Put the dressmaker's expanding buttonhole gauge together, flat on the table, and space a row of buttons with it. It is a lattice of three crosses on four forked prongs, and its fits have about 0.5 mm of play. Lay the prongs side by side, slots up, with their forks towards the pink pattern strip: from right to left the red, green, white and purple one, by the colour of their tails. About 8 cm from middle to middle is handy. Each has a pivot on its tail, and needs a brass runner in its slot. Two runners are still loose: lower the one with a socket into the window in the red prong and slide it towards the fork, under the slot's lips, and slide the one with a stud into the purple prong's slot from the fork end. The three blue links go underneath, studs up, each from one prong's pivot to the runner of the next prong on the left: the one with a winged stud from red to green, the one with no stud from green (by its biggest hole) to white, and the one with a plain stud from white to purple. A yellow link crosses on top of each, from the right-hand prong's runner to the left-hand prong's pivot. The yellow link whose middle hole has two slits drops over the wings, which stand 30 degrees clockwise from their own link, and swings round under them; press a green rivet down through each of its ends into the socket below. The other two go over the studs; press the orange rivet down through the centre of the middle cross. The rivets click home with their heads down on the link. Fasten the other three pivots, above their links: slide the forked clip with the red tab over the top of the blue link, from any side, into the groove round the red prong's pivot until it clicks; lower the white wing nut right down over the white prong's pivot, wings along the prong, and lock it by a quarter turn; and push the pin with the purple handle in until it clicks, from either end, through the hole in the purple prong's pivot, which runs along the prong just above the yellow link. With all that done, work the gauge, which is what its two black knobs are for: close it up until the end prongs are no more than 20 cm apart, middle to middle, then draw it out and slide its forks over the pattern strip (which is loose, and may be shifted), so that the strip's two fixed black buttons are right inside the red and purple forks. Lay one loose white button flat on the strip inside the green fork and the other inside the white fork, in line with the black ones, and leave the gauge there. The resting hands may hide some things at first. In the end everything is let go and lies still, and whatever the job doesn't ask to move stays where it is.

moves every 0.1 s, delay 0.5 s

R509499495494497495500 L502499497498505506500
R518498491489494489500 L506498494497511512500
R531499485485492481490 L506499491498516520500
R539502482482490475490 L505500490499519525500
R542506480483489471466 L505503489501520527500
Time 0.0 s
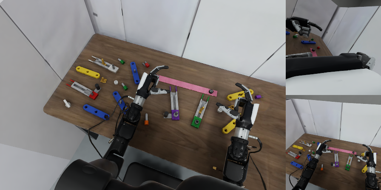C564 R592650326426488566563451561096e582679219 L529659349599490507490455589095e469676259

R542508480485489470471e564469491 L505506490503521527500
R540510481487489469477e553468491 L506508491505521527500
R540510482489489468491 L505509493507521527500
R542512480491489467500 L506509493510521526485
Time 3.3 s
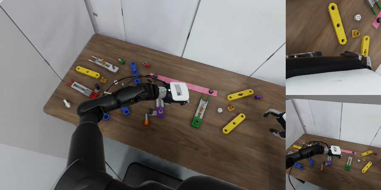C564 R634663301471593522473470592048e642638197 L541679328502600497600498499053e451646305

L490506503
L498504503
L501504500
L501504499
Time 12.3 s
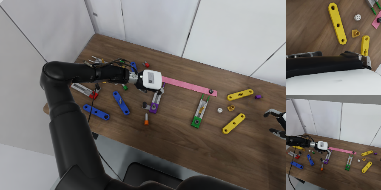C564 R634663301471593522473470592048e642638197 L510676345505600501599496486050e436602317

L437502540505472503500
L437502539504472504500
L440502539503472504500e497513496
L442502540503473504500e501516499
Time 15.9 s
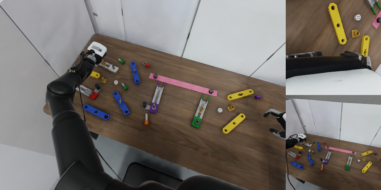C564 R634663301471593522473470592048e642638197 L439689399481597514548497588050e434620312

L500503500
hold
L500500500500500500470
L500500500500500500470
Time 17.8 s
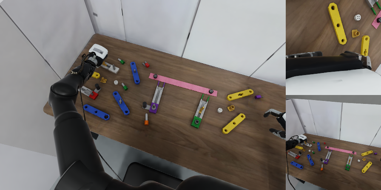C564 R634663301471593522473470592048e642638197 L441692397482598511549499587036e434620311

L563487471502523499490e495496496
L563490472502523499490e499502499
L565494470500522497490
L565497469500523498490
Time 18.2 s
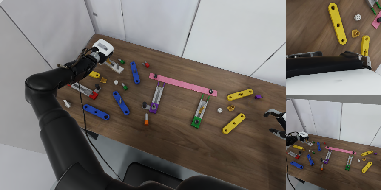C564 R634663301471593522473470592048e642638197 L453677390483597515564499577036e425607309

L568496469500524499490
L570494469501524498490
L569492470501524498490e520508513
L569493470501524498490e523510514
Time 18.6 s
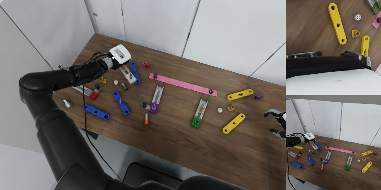C564 R634663301471593522473470592047e642638197 L476673378489597521584498554036e423604309

L569494470501524498490
L569498470501524499490
L570499470501524499490
L566512472501522498490
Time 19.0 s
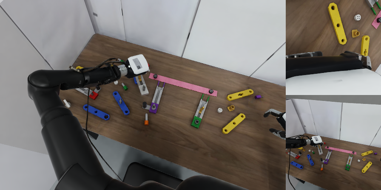C564 R634663301471593522473470592047e642638197 L496674366495597522596499529036e427605312

L561525474501520498490
L540534482500513499490
L523534489499506499490
L508523497
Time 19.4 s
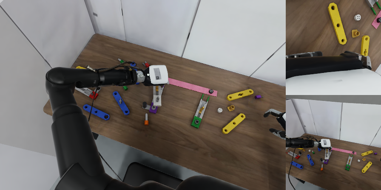C564 R634663301471593522473470592047e642638197 L522675352503597522600499494036e439610317

L501514501
L501506500
L502502502
L503500501
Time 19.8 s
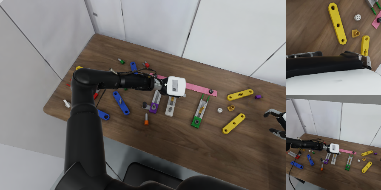C564 R634663301471593522473470592047e642638197 L541683343510597522596497471036e454617321

L503498501
L502497502
L502496502
L502496502
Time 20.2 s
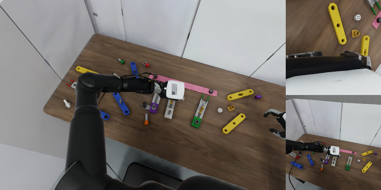C564 R634663301471593522473470592047e642638197 L541690342509597521596498471036e456621320

L502497502
L502497501
L501498501
L501498501
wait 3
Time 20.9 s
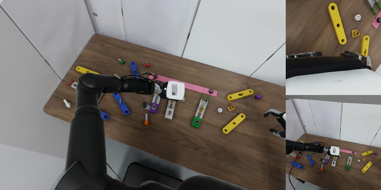C564 R634663301471593522473470592047e642638197 L541691342509597521596497471036e457622320

hold
L500504501500501500490
L500506501500502500490
L500507500
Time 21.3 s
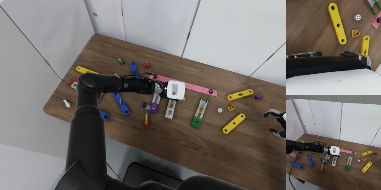C564 R634663301471593522473470592047e642638197 L542690342510597521596497471036e457621320

L500508498
L500506497
L499504496
L499503497499500500528
L499502498499500500528
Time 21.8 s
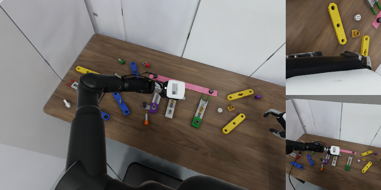C564 R634663301471593522473470592047e642638197 L542691343511597522595496470036e457622320

L499502498500500500515
L498504497500500501505
L498504498
L498503498
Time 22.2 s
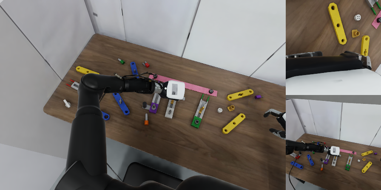C564 R634663301471593522473470592047e642638197 L542692343510597522595497470036e458622320

L498502500
hold
hold
hold
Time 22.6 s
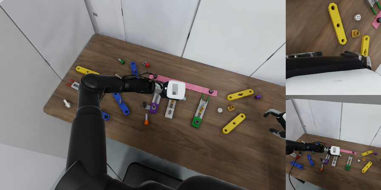C564 R634663301471593522473470592047e642638197 L543691343512597521595495469049e458622320

hold
L500495501
L500489502
L501475501
L502461501
L520450494497503500500
L536446487494505501500
L554460480492508502496
L566476474491510502500
L569498471490510504500
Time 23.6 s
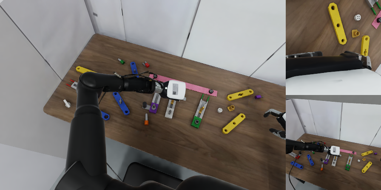C564 R634663301471593522473470592047e642638197 L542687342510597521595497469049e458619321

L567512470489510505500
L548524477492507503500
L530531484496504502500
L513522492e523506494
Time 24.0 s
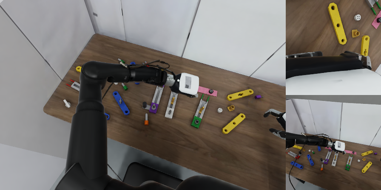C564 R634663301471593522473470592047e642638197 L555672337508599510594496465049e465611324

L504514497e513498498
L501507500
L503503503
L503501501
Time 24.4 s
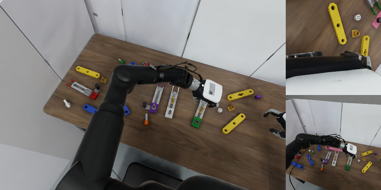C564 R634663301471593522473470592047e642638197 L575677327503600498589496456049e488613323

L502500499
hold
hold
L500507499
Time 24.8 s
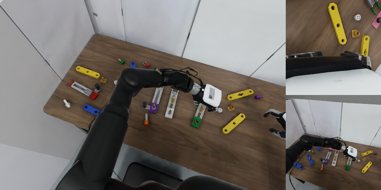C564 R634663301471593522473470592047e642638197 L576683326501600496589498455049e493615321

L499513498
L500515498
L499513497
L500510498e507500498
L501509499e508498499
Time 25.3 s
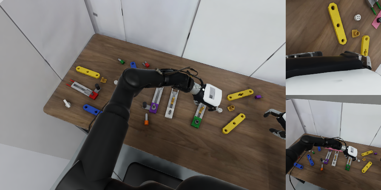C564 R634663301471593522473470592047e642638197 L576683326501600497589497455049e493615321

L500507500
L502504501
L503504500
L502506500
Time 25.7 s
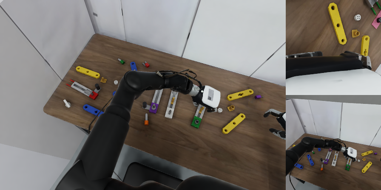C564 R634663301471593522473470592047e642638197 L576687326502600496589497455049e494618320

L502504500
L502503500e507496499
L501502500e507495500
hold
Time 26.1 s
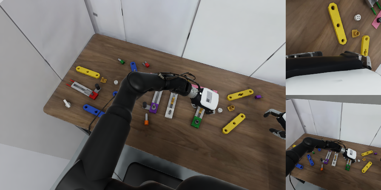C564 R634663301471593522473470592047e642638197 L575691325501600496589497454049e496618319

L502498502501499499471
L503498502500499499471
L501499501500500499488
L501500500500500500491
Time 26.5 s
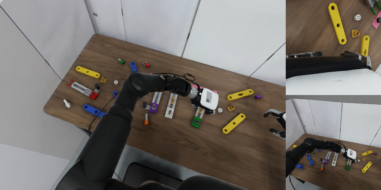C564 R634663301471593522473470592047e642638197 L575692325501600495589497455049e497619319

L501500500500500500491
L500500499500500500491
hold
hold
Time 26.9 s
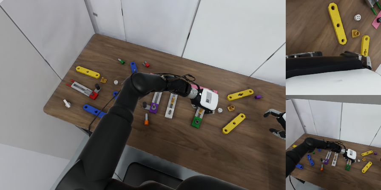C564 R634663301471593522473470592047e642638197 L576693326501600497589497455036e498618319

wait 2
L496489502500499500490
L492479504500497500490
L472480512500492499490
L454485522501487499490
L453497521500488500490
L463504516500491500490
L482506507500495500490
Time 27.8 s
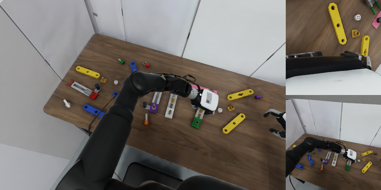C564 R634663301471593522473470592047e642638197 L575691324500600496589498455036e496617319

L495506499
L501505499
L502505500
L502503500
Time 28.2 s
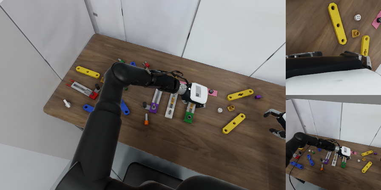C564 R634663301471593522473470592047e642638197 L562687331501600497595498467036e483612324

hold
hold
L502499500
L502499500
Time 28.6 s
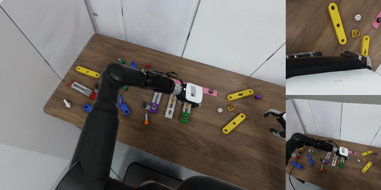C564 R634663301471593522473470592047e642638197 L559690332501600496595498470036e480613324

hold
hold
hold
hold
hold
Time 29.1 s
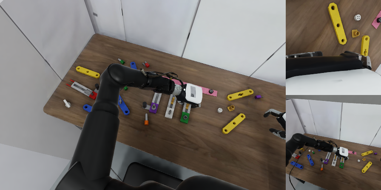C564 R634663301471593522473470592047e642638197 L559690331501600496595498470036e480614324

L501502502
L501505503
L500506502
L499506499
L499504497
L499502497
L499501498499501500528
L499501498499501500528
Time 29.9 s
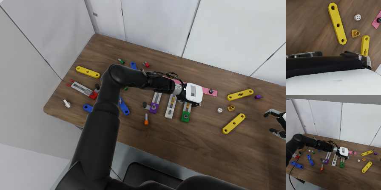C564 R634663301471593522473470592047e642638197 L560691333502600497596497471036e480614324

L499501498500500500515
L498503498500500501505
L498502499
L498501500
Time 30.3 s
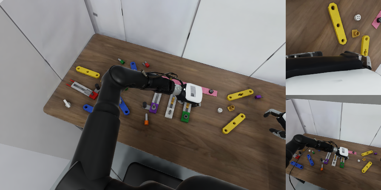C564 R634663301471593522473470592047e642638197 L560692333503600497596497471037e481615323

hold
hold
hold
hold
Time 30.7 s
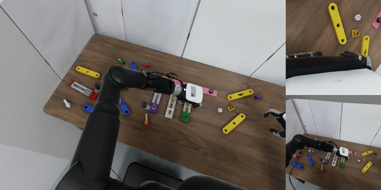C564 R634663301471593522473470592047e642638197 L560691332503600497595496471049e481615323

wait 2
L500496501
L500491502
L500476502
L499463503
L486449505501495499500
L472443509502490499500
L452452510501486499496
L440464511501483499500
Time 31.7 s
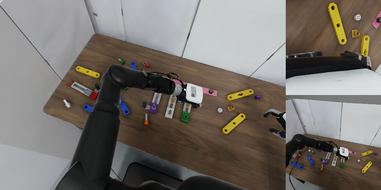C564 R634663301471593522473470592047e642638197 L560690332502600496595497470049e480613324

L431479510500481500500
L427488509499480500500
L427495508499479500500e433498474
L427499508499479500500e436502470
